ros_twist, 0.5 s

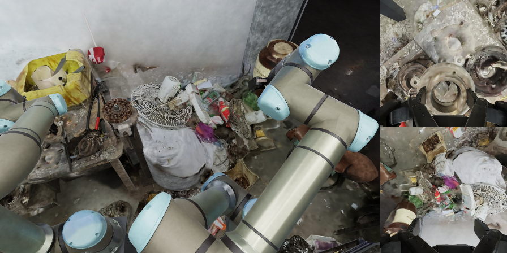R 375 -338 414, 48 2 -88, 0 100 2, 88. L 442 556 131, 12 -3 -99, 32 95 1, 66. Camera -161 -45 1002, 56 -3 -83, -6 -100 0

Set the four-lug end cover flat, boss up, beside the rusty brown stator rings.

right_twist: {linear: {x: 0.000, y: 0.000, z: 0.000}, angular: {x: 0.00, y: 0.00, z: 0.00}}
right_gripper: {position: 0.088}
left_twist: {linear: {x: 0.153, y: -0.027, z: -0.087}, angular: {x: -0.11, y: -0.15, z: -0.01}}
left_gripper: {position: 0.027}
